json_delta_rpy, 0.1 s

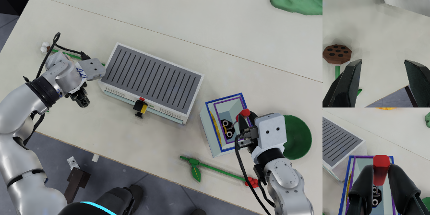R 354 -124 188, 66 61 -43, 67 -74 0, 17. L 258 272 48, -9 -8 -99, -50 -86 11, 51. Camera 135 -28 827, 24 11 -96, 44 -90 0

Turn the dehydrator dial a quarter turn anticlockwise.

{"right": {"position": {"x": 1.5, "y": -1.3, "z": 0.5}, "grip": 0.00}, "left": {"position": {"x": -1.7, "y": -7.9, "z": -3.4}, "rotation": {"roll": -2.2, "pitch": -3.0, "yaw": 1.5}, "grip": 0.64}}
